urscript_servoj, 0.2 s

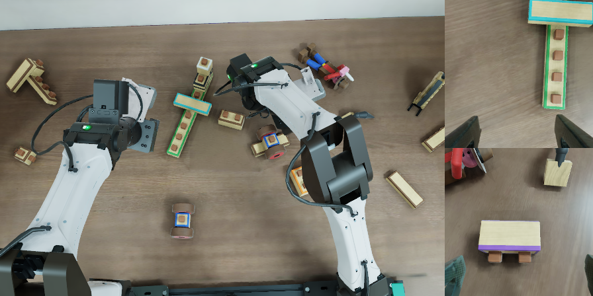R joints 24 134 110 -74 44 103, 433 -175 76, 19 -68 -71, -96 -27 1, 85. L joints -7 87 63 -37 6 10, 367 197 133, 46 -14 -88, -30 -96 0, 53. Camera 29 31 896, 35 -1 -94, -3 -100 0
servoj([0.4273, 2.3459, 1.9163, -1.2928, 0.7697, 1.7956]) # right
rq_move(23) # right
servoj([-0.1174, 1.5226, 1.0956, -0.6490, 0.0984, 0.1803]) # left
rq_move(111) # left

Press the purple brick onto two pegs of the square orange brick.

servoj([0.4241, 2.3872, 1.9443, -1.2709, 0.7681, 1.8026]) # right
rq_move(22) # right
servoj([-0.0729, 1.5314, 1.1570, -0.6766, 0.1454, 0.2664]) # left
rq_move(112) # left
